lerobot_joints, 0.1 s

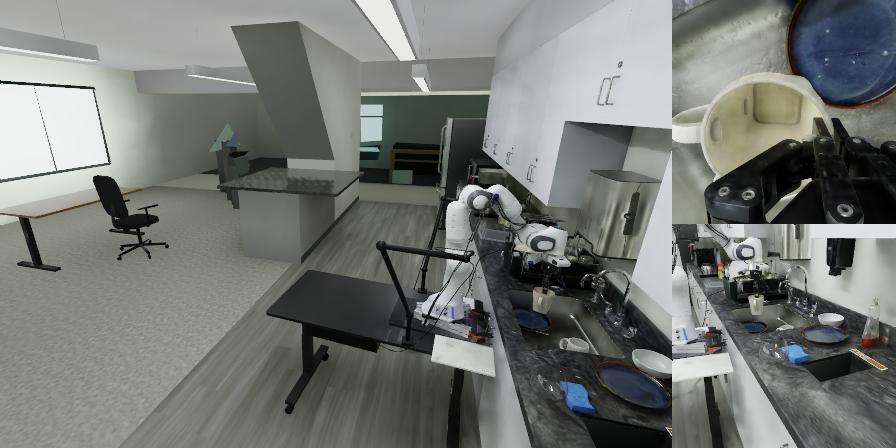R joints 8 -7 7 -142 -2 134 35, 446 111 250, 0 -4 -100, 33 94 -4, 7. Camera -16 -1718 1137, -34 88 -32, 93 36 0
{"j1.pos": 8.0, "j2.pos": -6.6, "j3.pos": 6.9, "j4.pos": -141.8, "j5.pos": -2.1, "j6.pos": 134.4, "j7.pos": 34.6, "grip.pos": 8}

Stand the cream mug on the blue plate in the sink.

{"j1.pos": 10.0, "j2.pos": -2.3, "j3.pos": 9.4, "j4.pos": -142.2, "j5.pos": -0.5, "j6.pos": 139.4, "j7.pos": 40.0, "grip.pos": 0}
